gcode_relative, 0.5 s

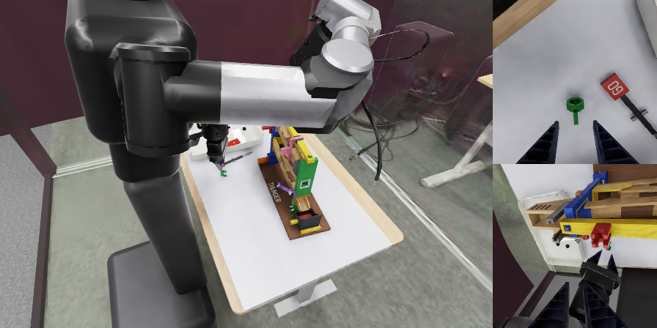R 371 36 352, -16 42 -89, -26 -89 -37, 16. L 171 97 58, 0 0 -100, 52 85 0, 36. Camera -19 -605 821, 26 64 -72, 92 -38 0

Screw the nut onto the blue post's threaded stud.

T1 G91 G1 X0.0 Y0.0 Z0.0 A0.0 B0.0 C0.0 S15.4
T2 G91 G1 X-1.0 Y-0.8 Z-25.3 A-0.2 B-0.2 C1.6 S36.2
